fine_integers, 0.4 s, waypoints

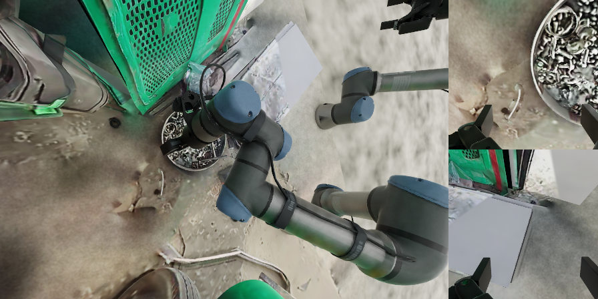R 368 -368 427, 49 1 -87, -1 -100 -1, 87. L 695 230 154, 5 31 -95, -70 -67 -26, 88. Camera 790 282 729, -37 -18 -91, -82 -39 41
36791,-36784,42693,-30265,143,-7964,8705,69514,22974,15373,-26145,10728,1060,8760

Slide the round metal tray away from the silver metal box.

36791,-36784,42694,-30265,143,-7964,8706,72448,22350,8137,-25328,11186,2114,8760
